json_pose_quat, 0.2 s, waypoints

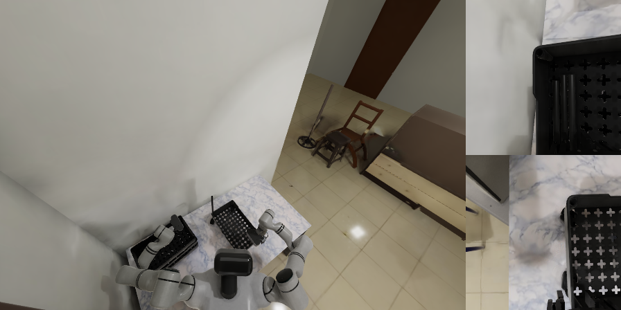R 306 -189 138, 0 2 -100, 81 58 1, 37. L 308 407 163, 30 25 -92, -68 -61 -40, 24. Camera -114 7 1340, 70 -1 -71, 1 -100 3
{"right": {"position": [0.306, -0.189, 0.138], "rotation": [0.002, -0.458, -0.889, -0.009], "gripper": 0.037}, "left": {"position": [0.308, 0.407, 0.163], "rotation": [0.182, -0.894, 0.400, -0.089], "gripper": 0.024}}

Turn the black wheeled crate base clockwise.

{"right": {"position": [0.306, -0.187, 0.132], "rotation": [0.003, -0.447, -0.894, 0.001]}, "left": {"position": [0.308, 0.406, 0.154], "rotation": [0.184, -0.892, 0.405, -0.081], "gripper": 0.023}}
